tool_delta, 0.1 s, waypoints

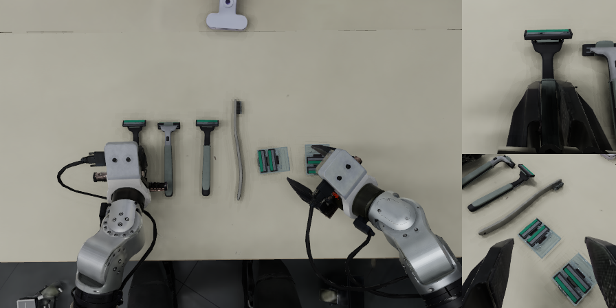R 112 764 126, -66 54 52, 62 0 78, 60. L -166 835 163, -3 59 81, 100 1 3, 13. Camera 852, 0 98 19, 100 0 0

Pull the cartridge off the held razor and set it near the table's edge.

R524470525516494482499 L533500477493514506487
